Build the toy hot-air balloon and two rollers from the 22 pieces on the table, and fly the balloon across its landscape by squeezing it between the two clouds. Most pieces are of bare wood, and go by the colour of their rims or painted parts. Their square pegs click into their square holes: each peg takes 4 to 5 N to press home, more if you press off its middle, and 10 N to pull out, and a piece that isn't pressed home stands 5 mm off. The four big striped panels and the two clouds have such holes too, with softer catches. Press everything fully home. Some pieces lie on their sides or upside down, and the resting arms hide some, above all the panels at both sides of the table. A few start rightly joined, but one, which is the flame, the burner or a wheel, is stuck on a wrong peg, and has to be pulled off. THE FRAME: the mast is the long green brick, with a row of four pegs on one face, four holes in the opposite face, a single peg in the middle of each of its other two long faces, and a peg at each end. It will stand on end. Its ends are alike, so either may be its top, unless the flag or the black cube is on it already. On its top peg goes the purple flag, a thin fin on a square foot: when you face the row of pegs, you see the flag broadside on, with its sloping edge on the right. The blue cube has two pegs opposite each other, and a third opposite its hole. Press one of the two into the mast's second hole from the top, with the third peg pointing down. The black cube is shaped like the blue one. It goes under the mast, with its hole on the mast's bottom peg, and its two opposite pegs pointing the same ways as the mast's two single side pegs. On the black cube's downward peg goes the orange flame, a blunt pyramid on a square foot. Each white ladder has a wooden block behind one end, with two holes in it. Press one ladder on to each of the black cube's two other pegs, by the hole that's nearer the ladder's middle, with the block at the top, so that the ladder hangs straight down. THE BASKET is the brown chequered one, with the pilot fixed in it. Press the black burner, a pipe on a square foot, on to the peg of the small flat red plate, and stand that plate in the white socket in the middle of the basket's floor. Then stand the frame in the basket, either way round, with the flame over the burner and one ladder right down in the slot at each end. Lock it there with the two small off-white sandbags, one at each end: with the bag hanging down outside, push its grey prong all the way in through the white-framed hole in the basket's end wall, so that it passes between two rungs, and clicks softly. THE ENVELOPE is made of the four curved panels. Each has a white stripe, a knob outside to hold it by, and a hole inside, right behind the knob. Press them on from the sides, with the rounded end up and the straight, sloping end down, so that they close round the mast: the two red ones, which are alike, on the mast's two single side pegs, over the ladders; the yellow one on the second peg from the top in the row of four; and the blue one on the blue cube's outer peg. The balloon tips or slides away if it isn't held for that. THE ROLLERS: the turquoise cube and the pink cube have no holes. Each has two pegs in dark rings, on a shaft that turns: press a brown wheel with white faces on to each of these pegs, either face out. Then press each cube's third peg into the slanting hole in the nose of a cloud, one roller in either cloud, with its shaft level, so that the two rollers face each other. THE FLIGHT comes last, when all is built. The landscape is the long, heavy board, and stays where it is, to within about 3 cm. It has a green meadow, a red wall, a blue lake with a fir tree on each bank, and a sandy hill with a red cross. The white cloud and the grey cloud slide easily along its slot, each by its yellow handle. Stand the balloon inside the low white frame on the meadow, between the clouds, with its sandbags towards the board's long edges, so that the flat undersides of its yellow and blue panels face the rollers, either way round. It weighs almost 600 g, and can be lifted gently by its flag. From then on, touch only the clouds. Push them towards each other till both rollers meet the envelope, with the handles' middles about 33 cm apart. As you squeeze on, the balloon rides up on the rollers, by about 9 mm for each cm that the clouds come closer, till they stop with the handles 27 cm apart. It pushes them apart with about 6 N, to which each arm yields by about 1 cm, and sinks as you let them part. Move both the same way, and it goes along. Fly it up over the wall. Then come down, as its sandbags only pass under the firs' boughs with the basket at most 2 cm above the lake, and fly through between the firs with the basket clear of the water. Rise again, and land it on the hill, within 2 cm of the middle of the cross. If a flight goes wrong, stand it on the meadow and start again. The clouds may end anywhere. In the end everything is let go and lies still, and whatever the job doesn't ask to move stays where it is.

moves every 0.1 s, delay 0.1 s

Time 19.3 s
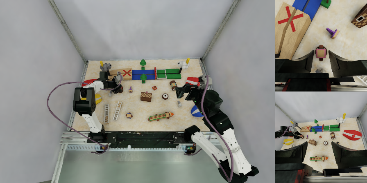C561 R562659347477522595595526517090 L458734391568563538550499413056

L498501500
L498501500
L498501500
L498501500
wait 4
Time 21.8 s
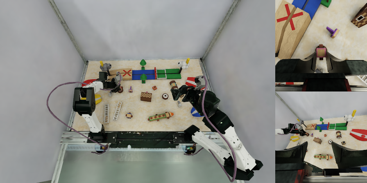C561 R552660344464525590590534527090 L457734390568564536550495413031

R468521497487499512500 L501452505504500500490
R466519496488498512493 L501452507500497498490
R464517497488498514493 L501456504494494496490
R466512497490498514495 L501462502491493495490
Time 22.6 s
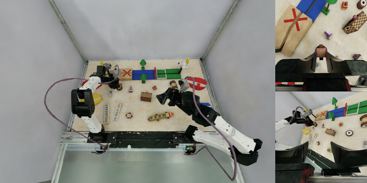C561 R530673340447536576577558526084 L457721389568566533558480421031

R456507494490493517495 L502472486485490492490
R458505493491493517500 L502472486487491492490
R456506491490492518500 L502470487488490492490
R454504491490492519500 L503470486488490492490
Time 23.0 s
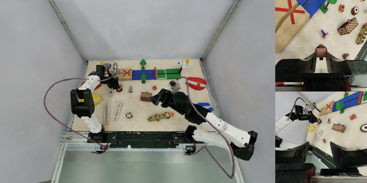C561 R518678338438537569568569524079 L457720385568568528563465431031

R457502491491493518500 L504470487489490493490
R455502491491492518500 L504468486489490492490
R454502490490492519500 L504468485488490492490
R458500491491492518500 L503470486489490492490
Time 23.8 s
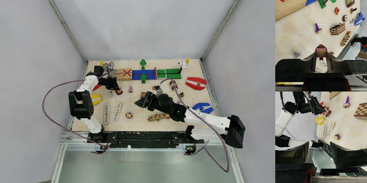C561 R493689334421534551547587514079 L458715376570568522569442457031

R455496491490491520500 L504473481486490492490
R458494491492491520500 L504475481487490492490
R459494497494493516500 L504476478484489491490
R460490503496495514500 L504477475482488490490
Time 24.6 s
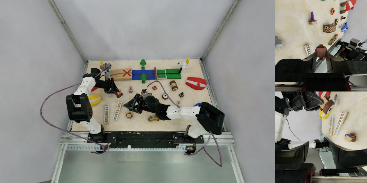C561 R475698334412528539533594505079 L459709366574565517566425495031

R492473501503499508500 L506476469476486488490
R492475501502499507500 L506477469476486488490
R493477500502499507500 L506477469476486488490
R493477500502499507500 L506476469476486488490
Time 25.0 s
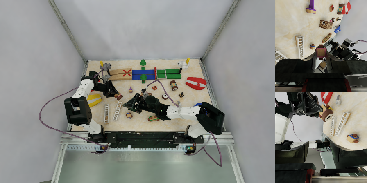C561 R475696334412527539531595505079 L459706359578562514559422520031

R493478500502499507500 L506476470476486488490
R493478500502499506500 L506476470476485488490
R493478500502499506500 L506477470475485488490
R494479500502499506500 L507477470475485488490
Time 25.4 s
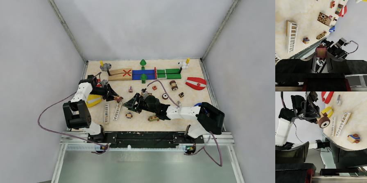C561 R475696334412526539530595505079 L460703351581558512548424545031

R494479500502499506500 L506477473477487488490
R494479500502499506500 L506479476479488489490
R494479500502499506500 L505480479481490490490
R494479500502499506500 L505483484486493492490
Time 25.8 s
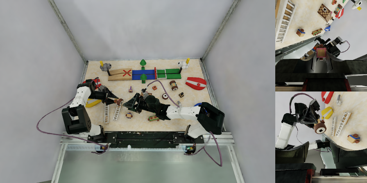C561 R475696334412526539530595505079 L460700346583554512536431563031

R494480500502499505500 L504484486488494493490
R495484500502499504500 L504485487489494494490
R498491499502500503500 L504486485489494494490
R499496499 L504485485489494494490
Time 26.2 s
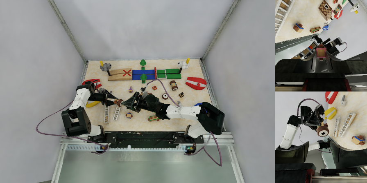C561 R473692334410522539526596507079 L460698343584552512530436571031

R500498499 L504485485488494493490
L503486488490495494490
L503488490492496495490
L503489492495498496490
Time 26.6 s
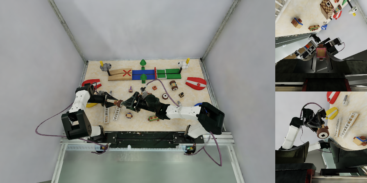C561 R473691334410520539525597508079 L461697341585551512525440576031

L503489493496499496490
L503489494497499496490
R501502500 L503490494497499497490
R501502499 L502490494497499497490
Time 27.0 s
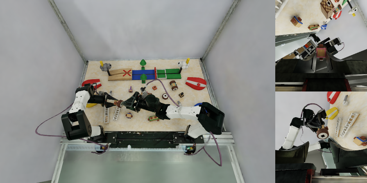C561 R473690334410520539525597508079 L461697341586550512524441577031

R501502499 L502490494497499497490
R501502500 L502490494497499497490
R502502500 L502491494498499497490
R502502500 L502491494498499497490
R502502500 L503491494498499497490
R502502500 L503490495498499497490
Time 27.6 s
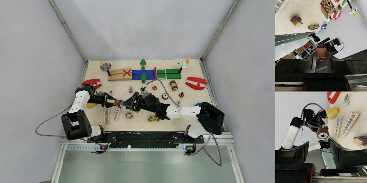C561 R473690334410520538525597508079 L461697341586550512524441577031

R502502500 L502490495498500497490
R502502500 L502490495498500497490
R502502500 L502490496498500497490
R495506505 L501494498499500498490
R490509510500501501500 L500497499500500499490
R486511513 L500500500500500500490
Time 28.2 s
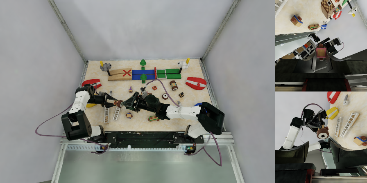C561 R472690334410519539524597509079 L461697340586550512524441578031

R486511512500501501500
R486506512
R486497511502500504500 L500498498
R485495512502500504500 L501498497
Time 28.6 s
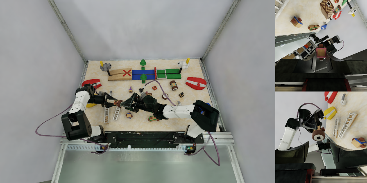C561 R470695335410520538525597508079 L461697341585550513524440577031

R486498511502500504500 L501498497
R489499510 L500498498
R489499510 L501498497
R488498511 L501498497
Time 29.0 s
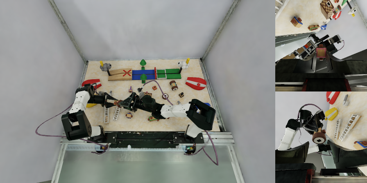C561 R467696337410518539523597509079 L461697341585550513524440577031

R488498511 L501498497
R491499510 L501498497
R494499509 L500498497
R495499508 L500498498
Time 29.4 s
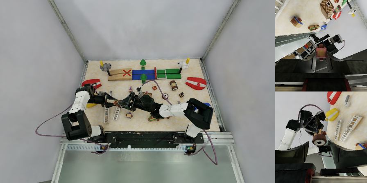C561 R466696338409517539522597509079 L461697341585550513524440577031

R495499508 L500498499
R495499508 L500498498
R495499508 L500498499
R496500506 L500498498
R497500504 L500498498
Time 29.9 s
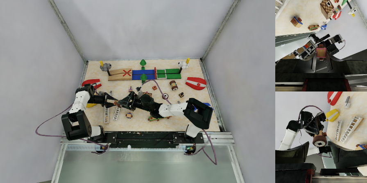C561 R465695339410517539522597509079 L461697341585550513524440577031

R497500504 L500498499
R497501504 L500498499
R497501504 L500498499
R497501504 L500498499
R497501504 L500498499
R497501504
R497501503
R498499501
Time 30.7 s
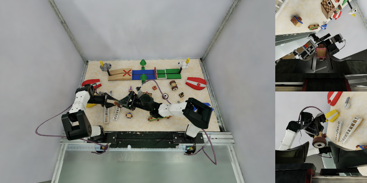C561 R465696340410517540522597509079 L461697340586550512524442578031

hold
hold
hold
R500499499500500501460
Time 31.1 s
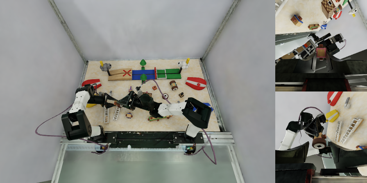C561 R464696340410517539522597509079 L461697340586550511523442578031

R500499499500500501460
R500500499500500501460
R500500499500500501460
R500500499500500500460
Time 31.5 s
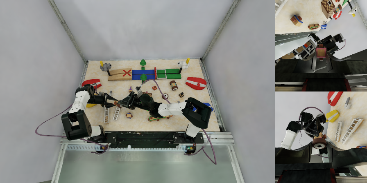C561 R464696340410516540521597509051 L461697340586550512524442578031

R500500499500500500460
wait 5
R502500497 L497502502501500501490
R503500496500499500490 L495503503501499502490
R505499495500498500490 L492505505501499503490
R506499494 L490507505501498504490
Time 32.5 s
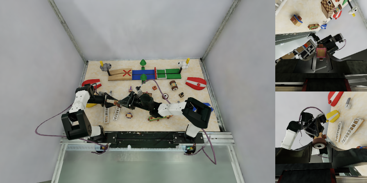C561 R464695340409516540521597510051 L461697340586550511524442578031

R506499493 L490507505502498504490
R507499491499497500490 L488508507503498506490
R508499490499497500490 L486510508503498507490
R508499490500496500490 L486510509503497507490
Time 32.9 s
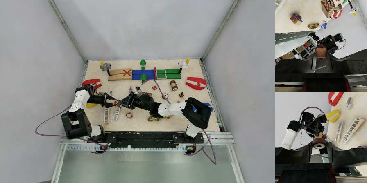C561 R464695340409515539520598509051 L461696340586549510524443578031

R509499487500496499490 L484512511503497508490
R511499486500495499490 L481514512503496509490
R511499486500495499490 L481514513504496509490
R511499486500495499490 L481514513504496509490
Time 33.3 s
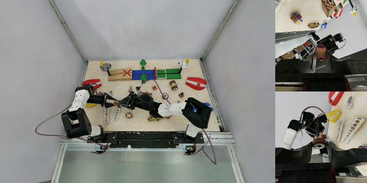C561 R464695339409515539520598509051 L460696340587549509524443579031

R511499487500495499490 L481514513505496510490
R511499487500495499490 L482514514505496510490
R511499487501495499490 L482514514505496510490
R511499487501495499490 L482514514505496510490
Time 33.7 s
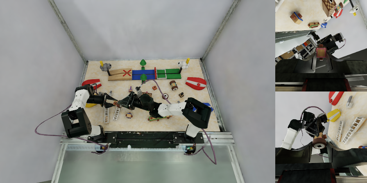C561 R464694339409515539519598509051 L460696340587549509524444579031

R511500487501495499490 L482514514505496510490
R511500487501495499490 L482515514505496510490
R511500487501495499490 L482515514505496510490
R511500487501495499490 L482515514505496510490
R511500487501495499490 L482515514505496510490
R511500487501495499490 L482515514505496510490
R511500487501495499490 L482515514505496510490
R511500487501495499490 L482515514505496510490
R500500500500500500490 L500500500500500500490
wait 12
L500500500
L500500499
hold
hold
hold
hold
hold
R501499497500499500490 L497502502
R503498494500498500490 L493504504501499503490
R504497492500497501490 L490506506501499504490
R505497489500496501490 L487508508502498505490
R506497490500496501490 L488508508502498505490
R507497488500495501490 L486510510503498506490
R508496487500495500490 L484511513503497508490
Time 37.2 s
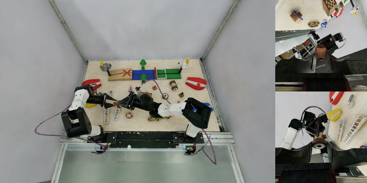C561 R464694339409514538519598508051 L460696339587548508523444580031

R509496486500494500490 L482512514504497508490
R510496485500494501490 L480514516504497510490
R511495483501493500490 L478516517505497511490
R512495481501492500490 L477517519506496512490
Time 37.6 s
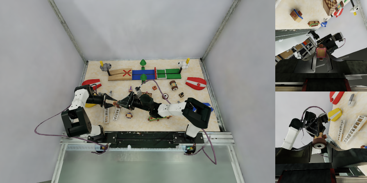C561 R463694338409514538518598508051 L460695339588548507523446581031

R512496482501492500490 L477517519506496511490
R512496482501493500490 L477517519507496511490
R512496482501493500490 L477517520507496512490
R512497483501493500490 L477517520507496512490
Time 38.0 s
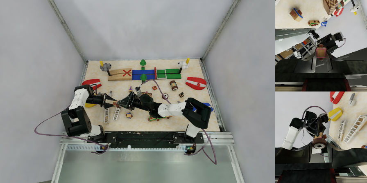C561 R463694338408513538517598508051 L460695338588547507523446581031

R512497483501493500490 L478518520507496512490
R512497483501493499490 L478518520507496512490
R512497483501493499490 L478518520507496512490
R512497483501493499490 L478518520507496512490
R512497483501493499490 L478518520507496512490
R513497483501493499490 L478518520507496512490
R512497483501493499490 L478518520507496512490
R512497483501493499490 L478518520507496512490
R512497483501493499490 L478518520507496512490
R500500500500500500490 L500500500500500500490
hold
R498501504 L503499498
R498501504 L502499498
R498501503 L502500499
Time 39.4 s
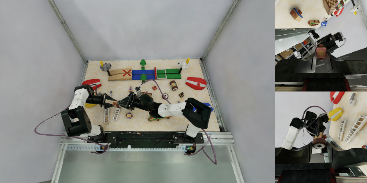C561 R463693338408513538517598508051 L460695338588547507523446581031

R498501503 L500501499
R498502503 L500501500500501500490
R498502503
R498502503
R498502503
R498502503
R499501502
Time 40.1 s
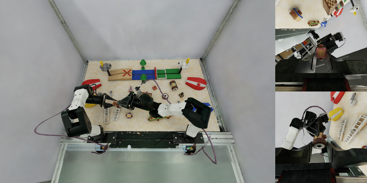C561 R463693338408513537517598508051 L459695339588548508523445581031

R499501502
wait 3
R500499500
R501499498
R502499498
R502499498
R502499498
R502499498
R502499498
R502499498
R502499498
R502499499
R502499500
R502499500
R502499500
R502499499
R502499499
R502499499
R502499499
R503498495500499500490 L496502502500499501490
R505496492500497501490 L492504505501498502490
R505495489500496501490 L488507507501498504490
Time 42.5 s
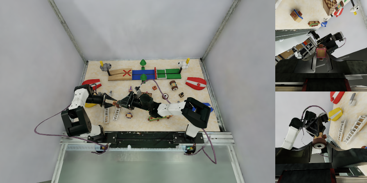C561 R463694338408513537517598508051 L459695339588548507524445580031

R506494487500495501490 L484509511503497506490
R507493485500494502490 L481511514504496507490
R508494484500493501490 L479512515504495508490
R508494483501492501490 L477514517505495509490
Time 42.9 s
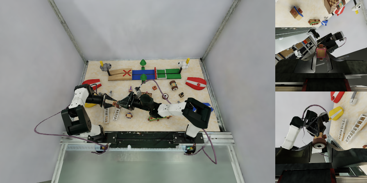C561 R463693337408513537516598506051 L460694338588547504524447581031

R508493481501491501490 L475516520507494511490
R509493479501490501490 L473518522508494512490
R509493476501489501490 L471520524508493513490
R509494476501489501490 L470520525509493514490
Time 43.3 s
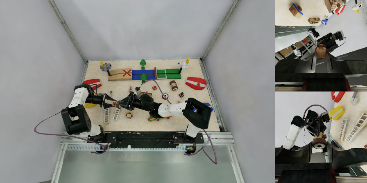C561 R463692337408512537515599506051 L460694337589546503524448582031

R509495476502489501490 L470521525509493514490
R502491483502491502490 L483515514506497510490
R498499490501494500490 L495510503502500506490
R498505493500496498490 L497507501500500504490
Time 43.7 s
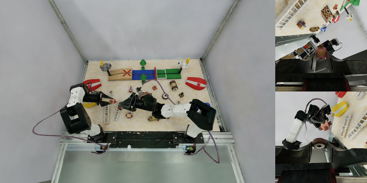C561 R466689333405509530512599508051 L452698344583554514524443579031

R498505495500497498490 L498506501500500503490
R498505496 L498505500
R498505496 L498505500
R498505496 L498505500
R498505497 L498505500
R498505497 L499505500
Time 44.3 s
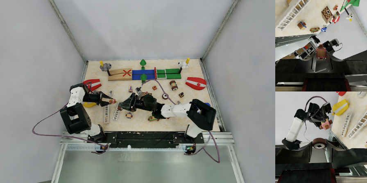C561 R466689332405509529512599509051 L452698344583554514524443578031

R499505498 L499505500
R499505498 L499504500
R499505498 L499503500
R499505499 L500502500
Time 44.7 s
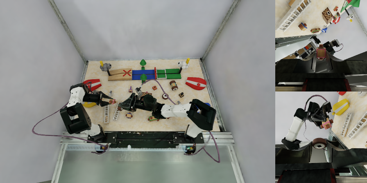C561 R466689332404509528512599509051 L451699344582555514525443578031

R499505499 L500502500
R499505499 L500502500
R499505499 L500502500
R499505499 L500502500
R499505499 L500502500
R499504499
R499503499
R499502500
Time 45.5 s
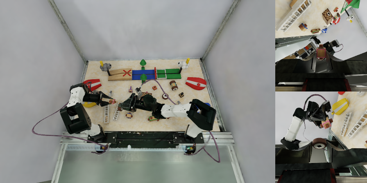C561 R466690332405511528514599509051 L451699345582556514525443578031

R499502500
R498501500
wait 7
R511497501496498499490 L504498497506504501490
R523493503491497499490 L507495496512509502490
R534487507485494498490 L510493496518513502490
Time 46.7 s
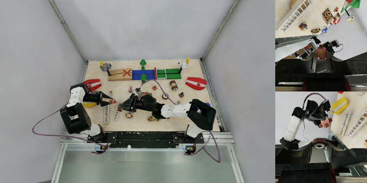C561 R466691331404513525516599507051 L452699344582556513527442577031

R542479512480493499490 L510490496523515503490
R544479511477491498490 L509487498527515503490
R542483507474488496490 L509484499529515503490
R539484504473486496490 L508482501531515503490
